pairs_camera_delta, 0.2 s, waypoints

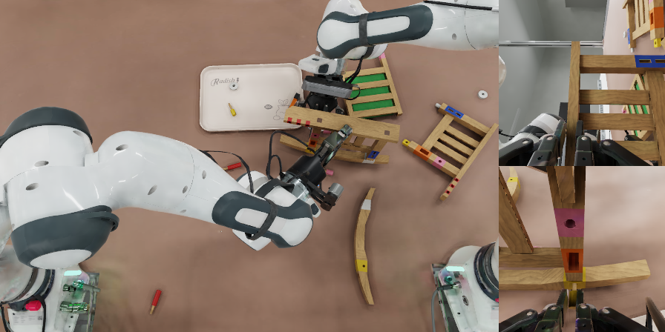R 181 -90 1098, -15 90 42, -98 -19 6, 11. L 226 -80 933, 68 -70 23, 4 34 94, 12. Camera 1034, -2 -35 -94

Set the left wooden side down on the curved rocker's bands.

R: position x=-2 y=+7 z=-2 rotation rx=-0.4 ry=+0.5 rz=+0.5 grip=-11 | L: position x=+1 y=+0 z=+0 rotation rx=+0.1 ry=-0.1 rz=+0.0 grip=-12
